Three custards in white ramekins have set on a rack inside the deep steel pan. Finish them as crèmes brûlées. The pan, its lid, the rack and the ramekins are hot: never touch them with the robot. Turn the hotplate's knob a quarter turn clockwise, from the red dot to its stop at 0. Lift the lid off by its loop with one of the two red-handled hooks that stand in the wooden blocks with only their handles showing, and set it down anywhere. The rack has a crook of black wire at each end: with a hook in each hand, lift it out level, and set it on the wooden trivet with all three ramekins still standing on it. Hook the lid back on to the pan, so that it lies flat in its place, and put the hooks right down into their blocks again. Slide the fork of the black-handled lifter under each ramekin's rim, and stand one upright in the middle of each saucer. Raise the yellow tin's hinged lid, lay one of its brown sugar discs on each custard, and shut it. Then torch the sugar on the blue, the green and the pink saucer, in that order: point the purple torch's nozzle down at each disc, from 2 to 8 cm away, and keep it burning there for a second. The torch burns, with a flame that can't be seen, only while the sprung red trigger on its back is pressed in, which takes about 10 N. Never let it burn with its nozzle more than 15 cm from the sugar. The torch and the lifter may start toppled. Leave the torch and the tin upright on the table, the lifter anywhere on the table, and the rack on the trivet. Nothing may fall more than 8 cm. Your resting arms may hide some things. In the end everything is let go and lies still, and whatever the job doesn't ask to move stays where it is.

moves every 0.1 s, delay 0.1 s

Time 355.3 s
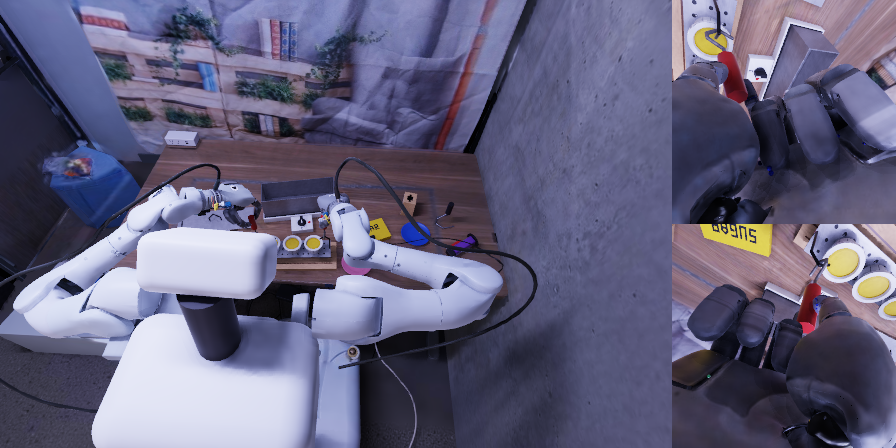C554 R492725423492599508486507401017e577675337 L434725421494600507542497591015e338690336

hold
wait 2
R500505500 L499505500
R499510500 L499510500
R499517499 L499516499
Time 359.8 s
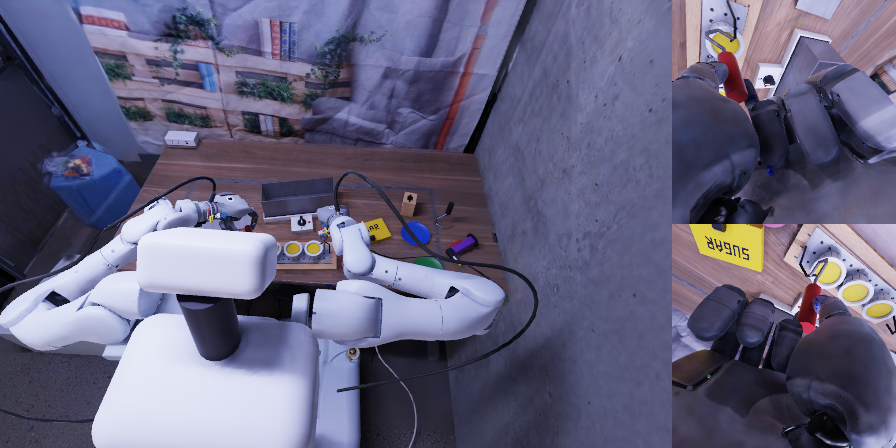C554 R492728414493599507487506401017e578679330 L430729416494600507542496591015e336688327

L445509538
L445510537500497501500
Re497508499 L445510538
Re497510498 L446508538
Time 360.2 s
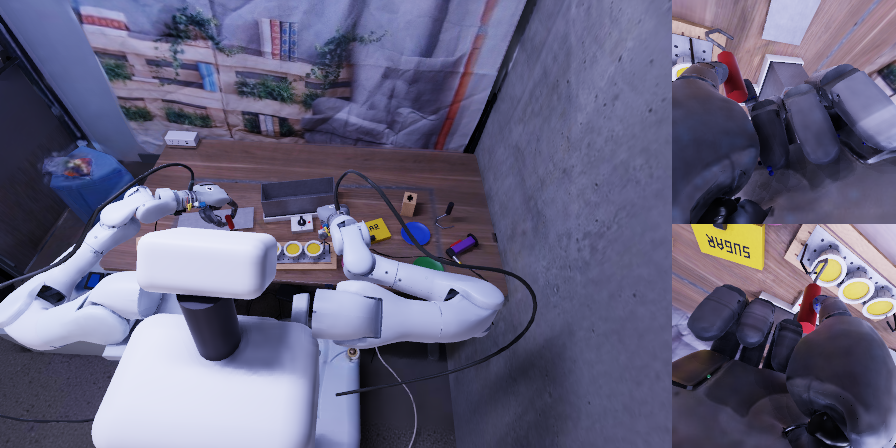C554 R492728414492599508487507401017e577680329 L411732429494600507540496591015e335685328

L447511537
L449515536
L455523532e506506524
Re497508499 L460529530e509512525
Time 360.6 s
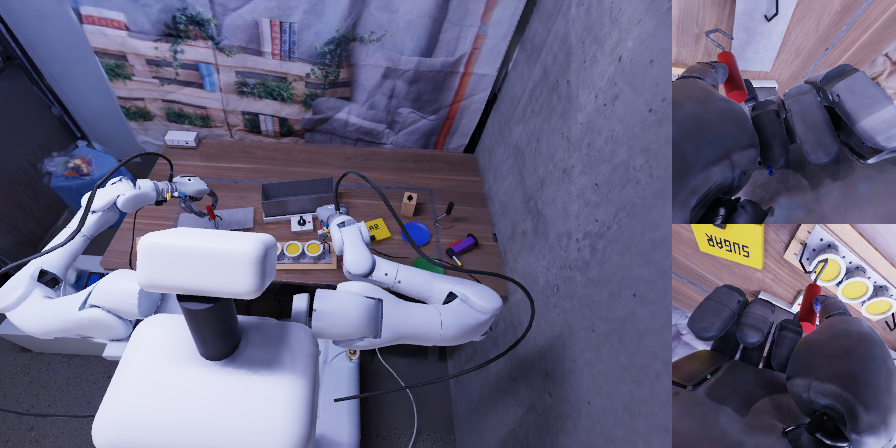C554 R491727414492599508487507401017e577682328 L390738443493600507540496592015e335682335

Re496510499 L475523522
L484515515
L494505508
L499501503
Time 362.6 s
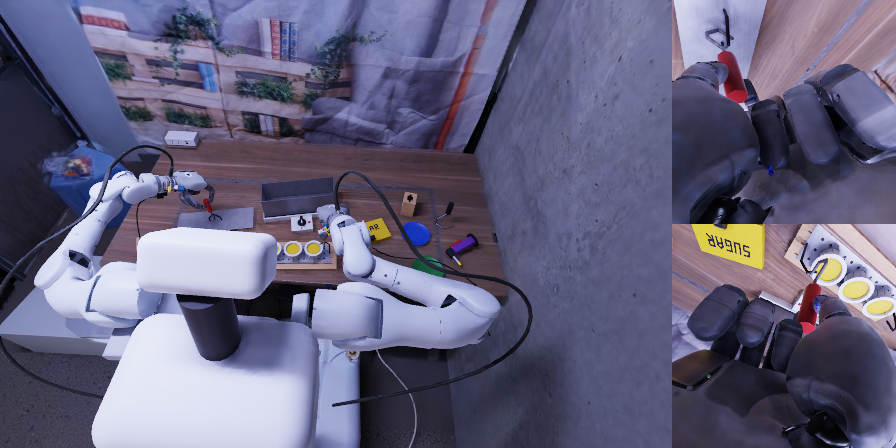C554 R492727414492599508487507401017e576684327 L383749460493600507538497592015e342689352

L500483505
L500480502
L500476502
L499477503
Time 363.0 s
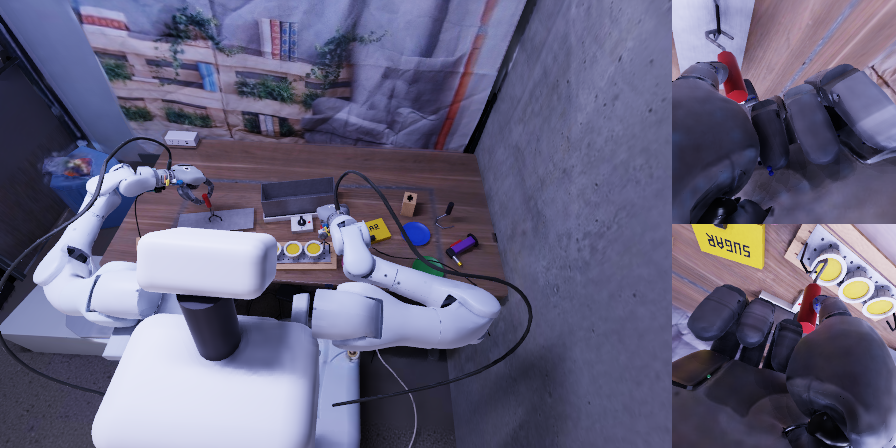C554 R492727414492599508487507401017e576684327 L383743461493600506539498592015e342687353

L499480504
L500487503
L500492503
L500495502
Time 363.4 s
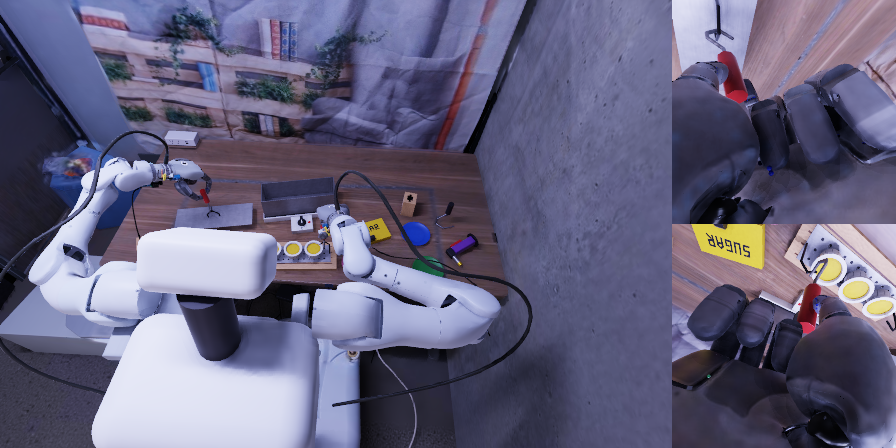C554 R492727414492599508487507401017e576684327 L383738461493600506539497592015e341685353

L500496502
L500496502
L500496502
L500496502
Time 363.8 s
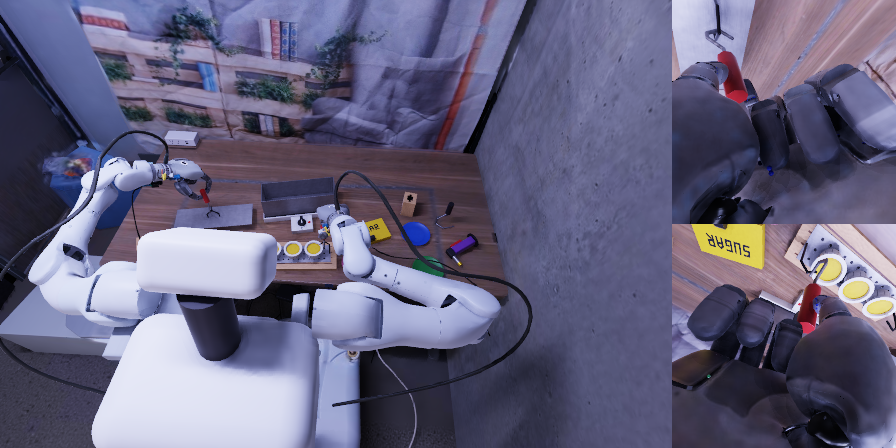C554 R492727414492599508487507401017e576684327 L383738461493600506539497592015e341685353

L500496502
L500497502
L500498501
hold
hold
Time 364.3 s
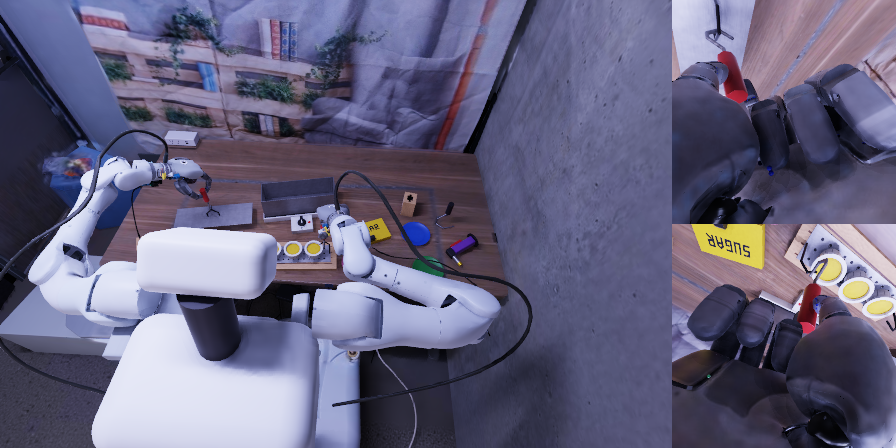C554 R492727414492599508487507401017e576684327 L383737462493600507539497592015e341685353

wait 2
L500492500
L500485500
L499468501
L499454502
L499444503
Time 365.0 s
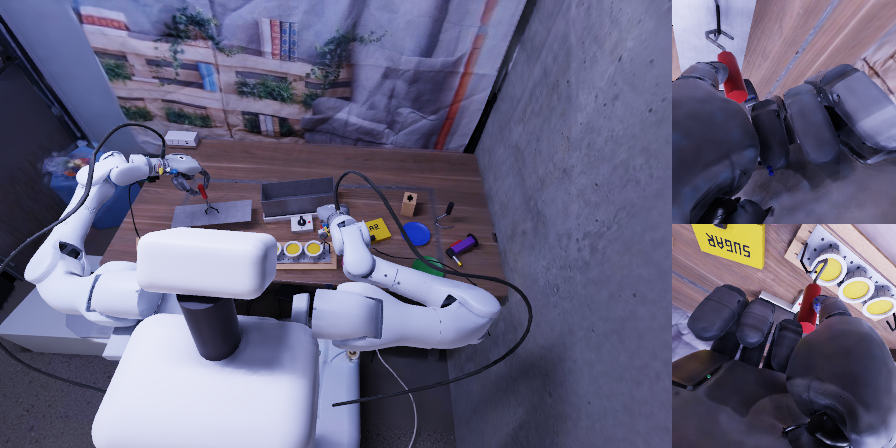C554 R492727414492599508487507401017e576684327 L383729461493600505539498592015e340682353

L499443503
L508453505
L517462507
L535479509500500500500
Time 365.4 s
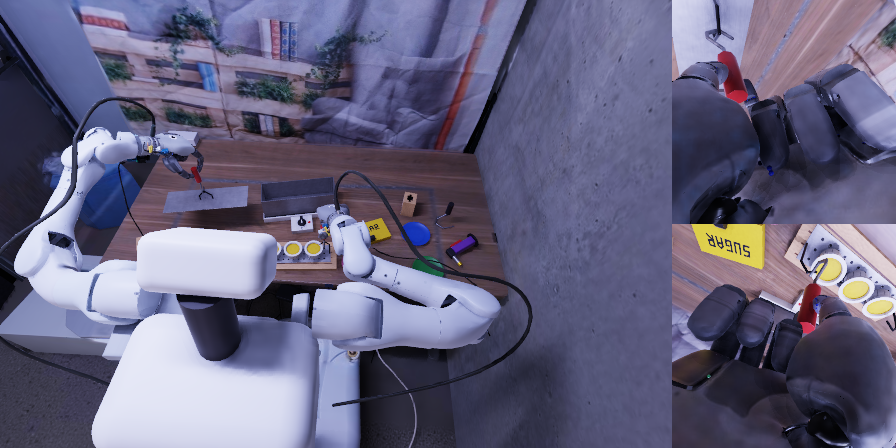C554 R492727414492599508487507401017e576684327 L385710462493600506538497592015e338676356

L548491511
L557498511
L559498511
L559498512
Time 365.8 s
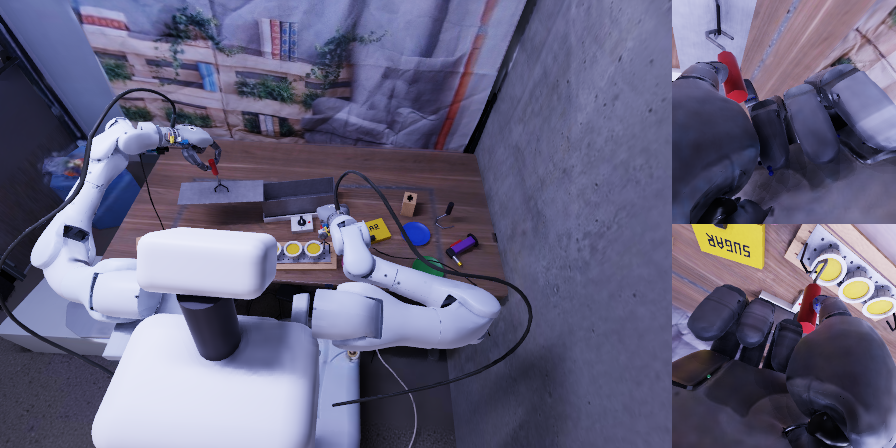C554 R492727414492599508487507401017e576684327 L401706466492600505537498593015e343679363

L560498512
L560498511
L560497511
L560498511501501499500
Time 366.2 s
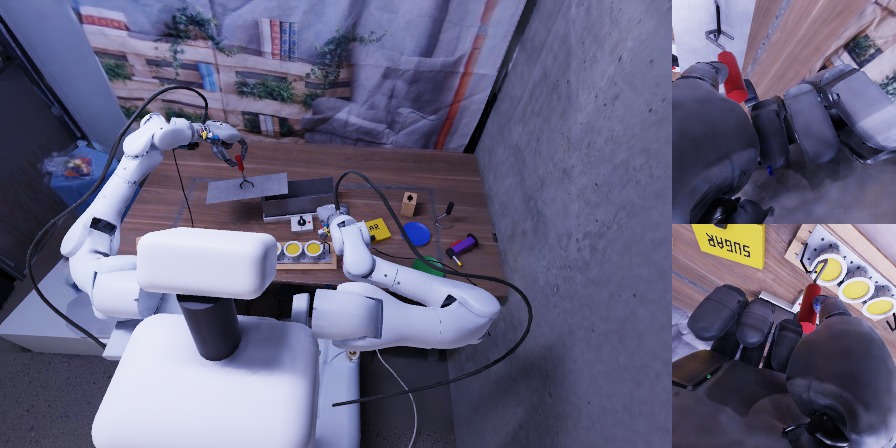C554 R492727414492599508487507401017e576684327 L423706471492600505537498593015e352683373

L560498511
L560500509
L559501510
L556505510
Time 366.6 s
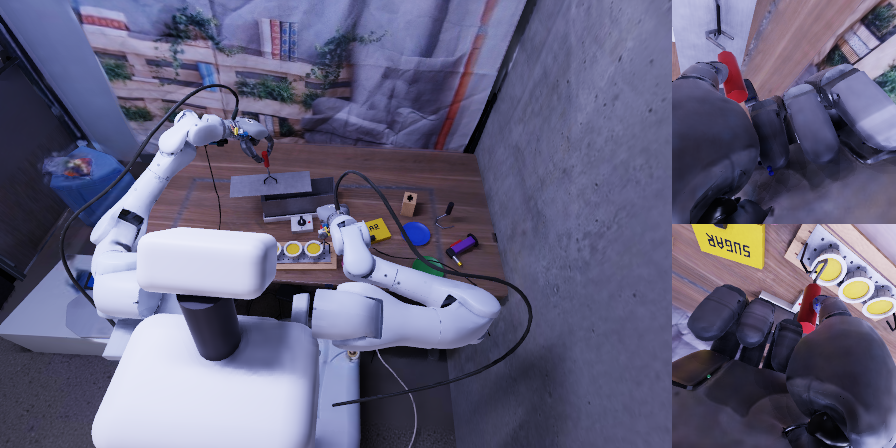C554 R492727414492599508487507401017e576684327 L444707476493600506537497593015e364686382

L555508509
L542507506
L530504504
L514501503
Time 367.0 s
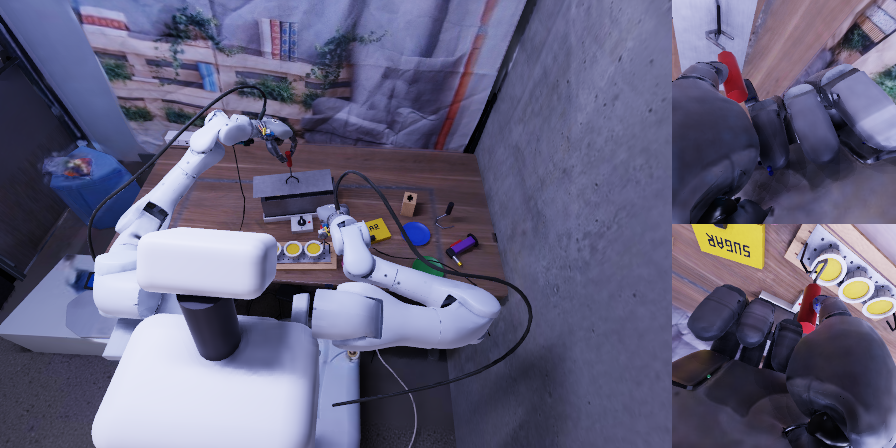C554 R492727414492599508487507401017e576684327 L461709479493600506537497593015e376687388

L506500501
L502500501
hold
hold
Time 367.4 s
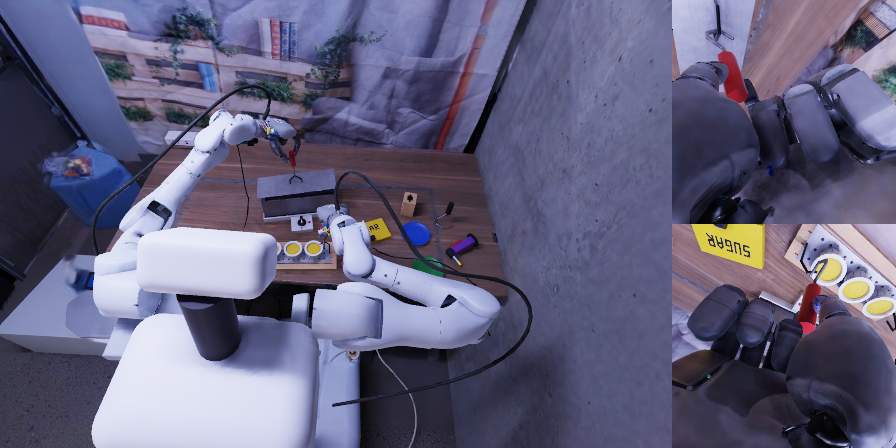C554 R492727414492599508487507401017e576684327 L463710479494600506537497593015e378687389

hold
hold
hold
hold
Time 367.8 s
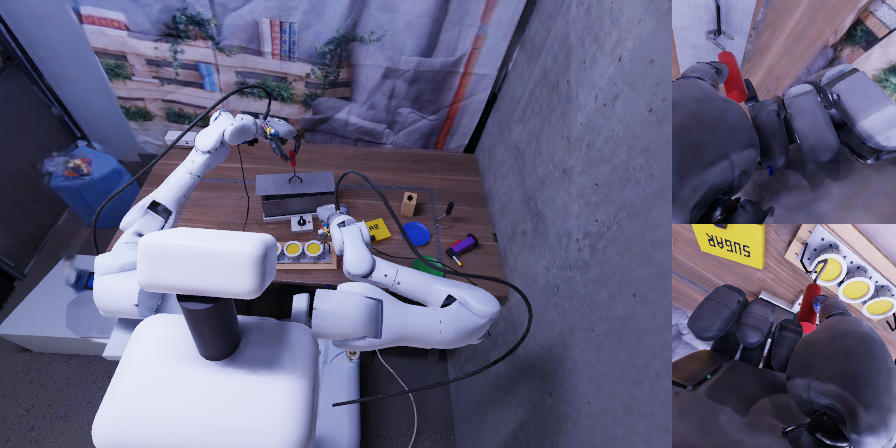C554 R492727414492599508487507401017e576684327 L464710479493600506537497593015e378686389

hold
hold
hold
hold
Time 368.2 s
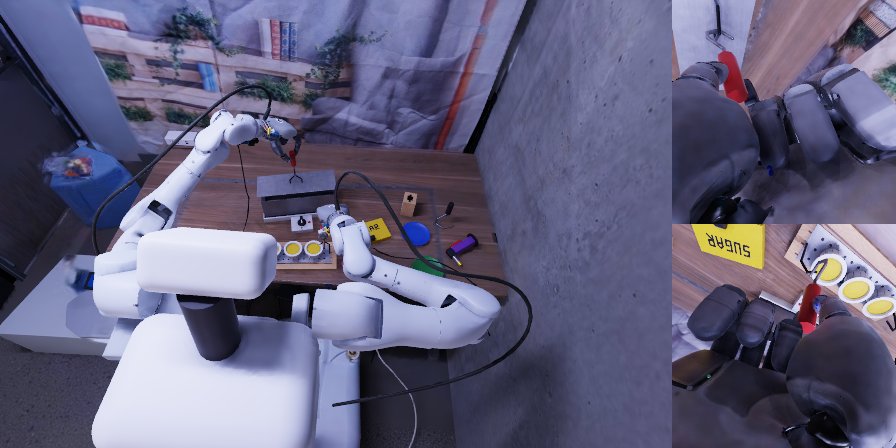C554 R492727414492599508487507401017e576684327 L464710479493600506538496593015e378687389

hold
L500503499
L501506499500499500500
L501512499
L501517498
L500518498
L500517498
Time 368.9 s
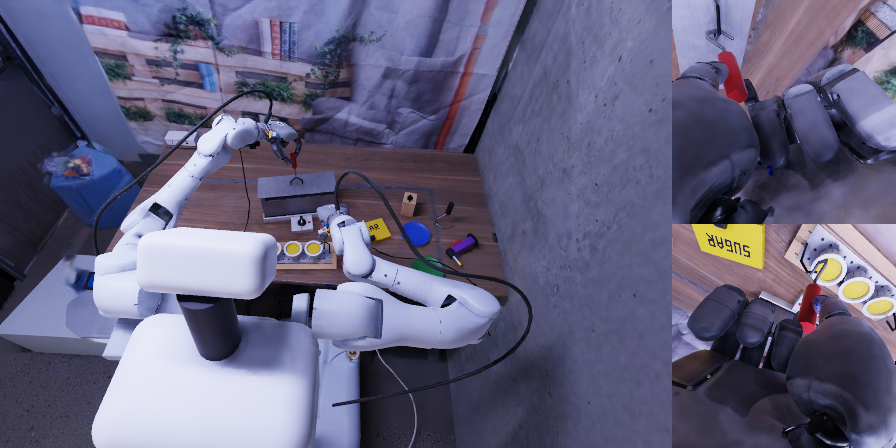C554 R492727414492599508487507401017e576684327 L464713480493600507537496593015e378688388

L499517498
L499517497
L500517495
L500517494
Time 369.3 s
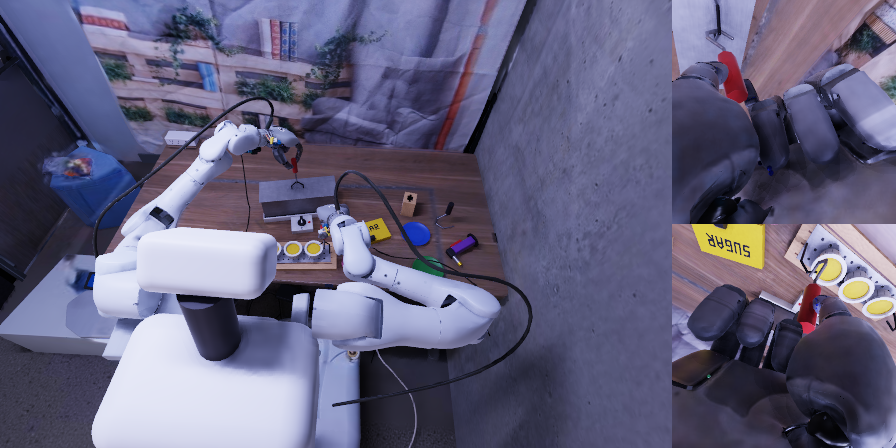C554 R492727414492599508487507401017e576684327 L465718479494600507537496593015e378690387

L500514487
L500510481
L501506479
L501504482
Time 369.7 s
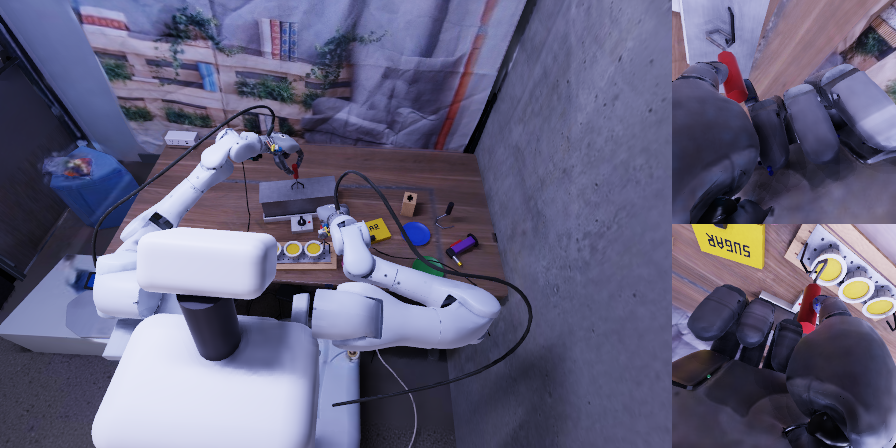C554 R492727414492599508487507401017e576684327 L465721475494600507537496593015e377693384

L499504489
L498504495
L497504499
L498503499
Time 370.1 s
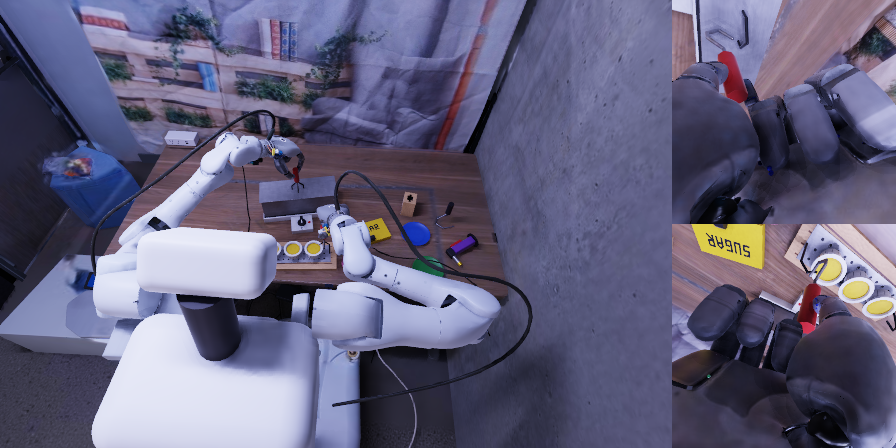C554 R492727414492599508487507401017e576684327 L466722471494600507537496593015e376695382

L498503499
L498503499
L498503499
L497503499
L498503499
L499502499
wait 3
R508500506 L499495499
R516500511499501500500 L499489499
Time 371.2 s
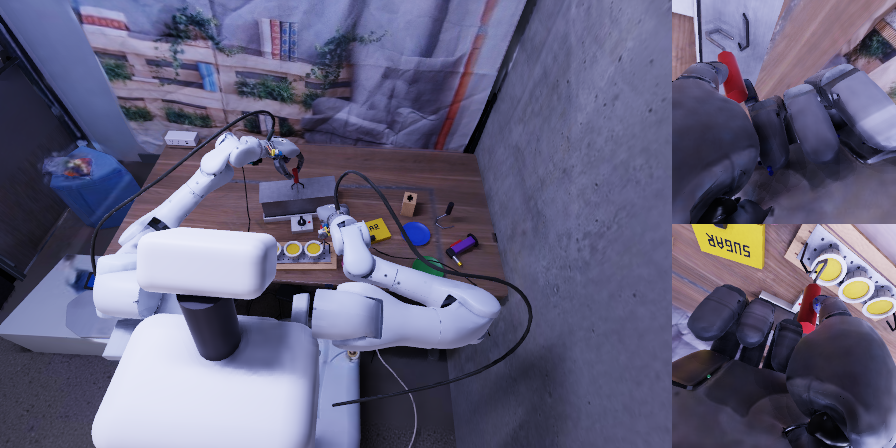C554 R492728414492599507487506401017e576684326 L466722471493600506537497593015e375695382

R537498525500503499500e509481484 L494479497
R549497535501503499500e509479479 L490473495500499500500
R561496542502505499500 L471480490501498500500
R564497542502505499500 L456491485501497499500
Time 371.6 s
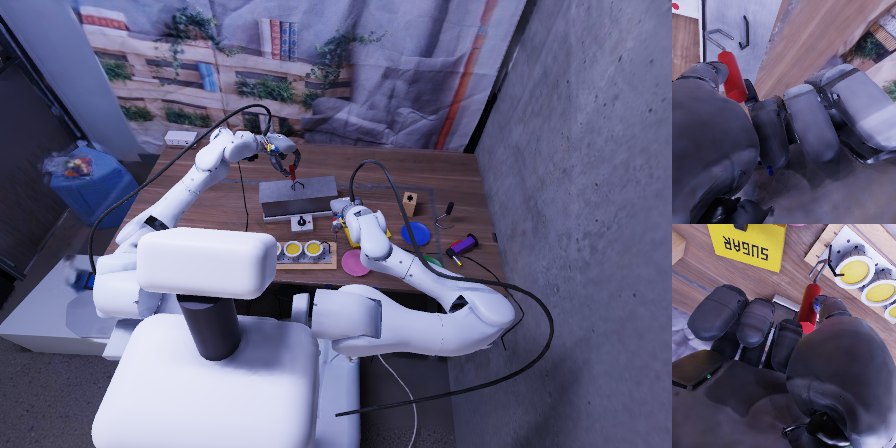C554 R504728423492599506486505401017e579678321 L462715469493600506536497593015e372694381

R564498541501505499500e499504490 L440505480500496500500
R563499540500505499500e496516497 L435511477499496501500
R560500539500506500500 L433511477500496501500e450491455
R560498541501506500500 L432511477500496501500e451485451
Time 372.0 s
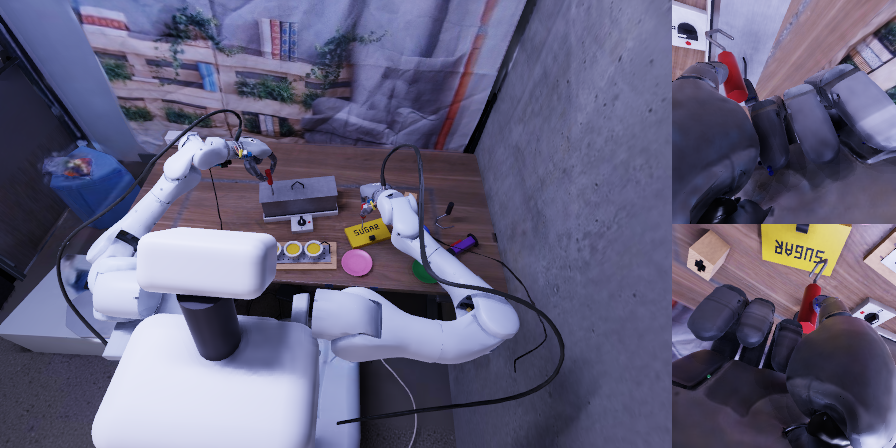C554 R528728439493600507481505402017e579678319 L442715461494600506532496595015e357694369

R559498541501505500500e495511517 L430512477500496502500
R559501540501504500500e493514521 L430512476500496502500
R558503540500503501500 L431512476499496502500
R559503541500503500500 L431513475499496502500
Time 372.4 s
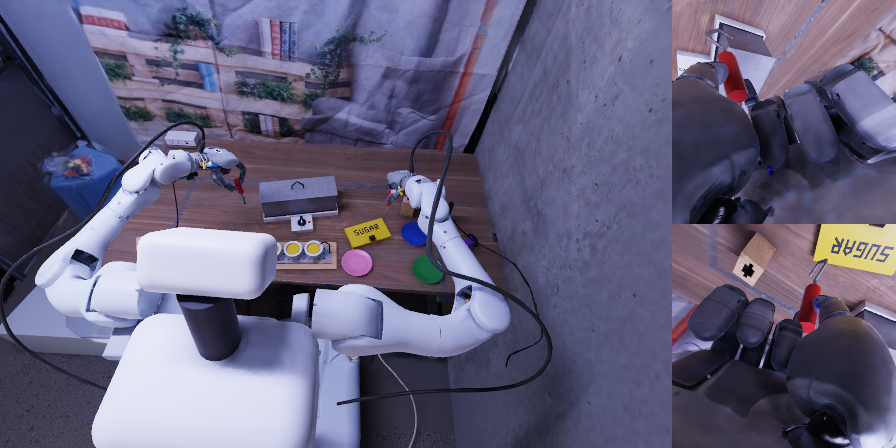C554 R551729453494599508476506403017e577681325 L417717452494600506528496596015e341688350

R558503541501503500500 L431514475499496501500
R554502539 L431514474499496501500
R541501530500502500500 L432514474498496500500
R529498522 L433512475499496500500
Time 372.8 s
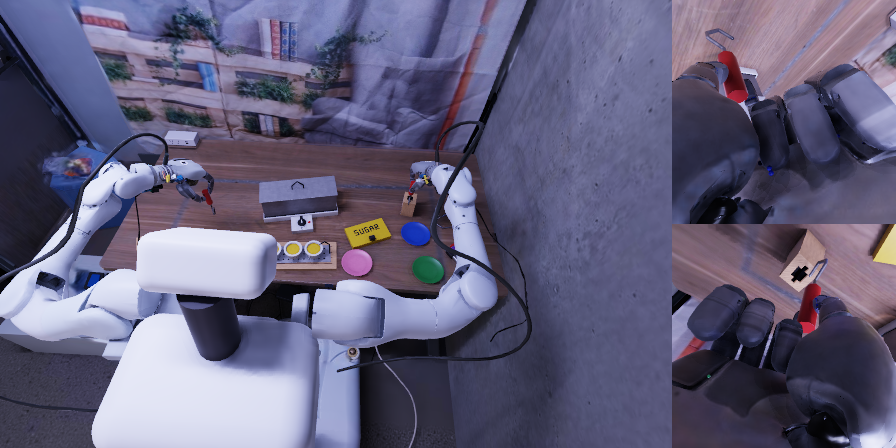C554 R572732467494600508474506404017e574682338 L391721443492600506525496597015e335684332

R512497512 L433511476499495499500
R504498505 L434510476499495499500
R499498502 L434509476499496500500
L435509476500496500500
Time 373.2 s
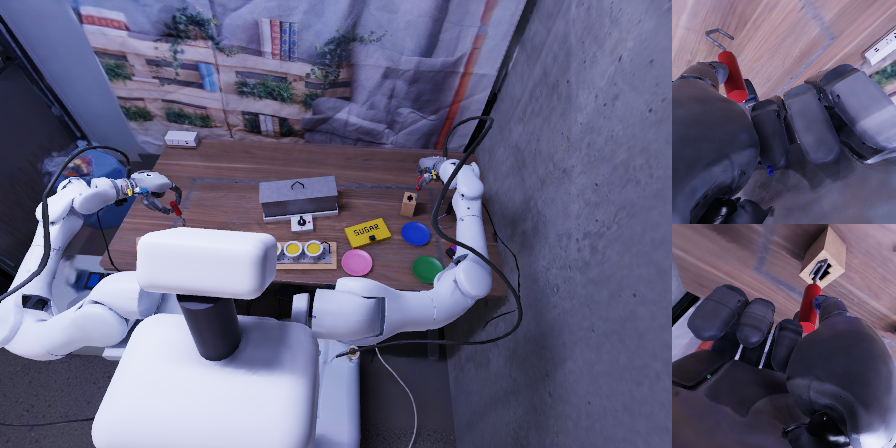C554 R577732471494600508472506404017e573681344 L366725434492600505521497598015e335686320

L435509477500496499500
L435510477500497499500
L437510478
L440510479500497500500
